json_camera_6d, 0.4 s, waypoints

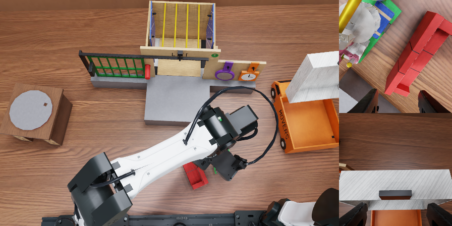R 419 -115 634, -6 -35 93, 99 -10 3, 59. L 89 106 781, -1 29 96, -65 73 -23, 36. Camera 893, 0 -33 -94
{"right": {"position": [0.419, -0.115, 0.634], "rotation": [-0.087, -0.931, -0.356, 0.994, -0.104, 0.029], "gripper": 0.059}, "left": {"position": [0.089, 0.106, 0.781], "rotation": [0.760, 0.625, -0.179, -0.650, 0.726, -0.226], "gripper": 0.036}}

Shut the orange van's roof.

{"right": {"position": [0.419, -0.115, 0.634], "rotation": [-0.086, -0.931, -0.356, 0.994, -0.104, 0.030], "gripper": 0.060}, "left": {"position": [0.080, 0.115, 0.790], "rotation": [0.459, 0.818, -0.346, -0.888, 0.433, -0.152], "gripper": 0.036}}
